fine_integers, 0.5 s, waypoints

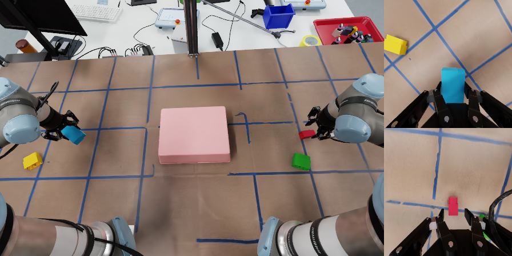R 481 -509 57, 0 0 -100, -99 -15 0, 56. L 487 538 102, -1 0 -100, 80 -61 0, 56. Camera 173 -25 802, 41 5 -91, -1 -100 -5
48085,-50919,5682,23826,-20432,-26,5613,48712,53835,10238,-28141,-13945,86,5649

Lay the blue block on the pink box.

48043,-50905,5707,23824,-20421,33,5664,54507,33775,12238,-30366,-8031,72,1596
